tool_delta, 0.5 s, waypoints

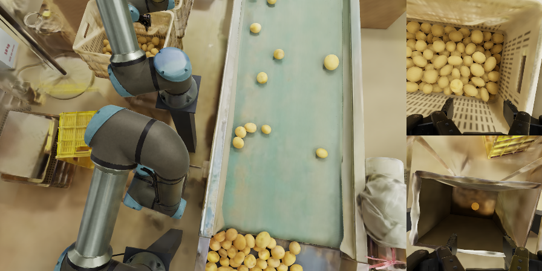R -209 1244 124, 0 100 0, 15 0 99, 65. L -323 1136 852, -1 100 0, 100 1 -5, 70. Camera 1526, 0 97 25, 100 0 0

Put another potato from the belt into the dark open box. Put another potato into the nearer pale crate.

R446512365500500500501 L463631432500500473499
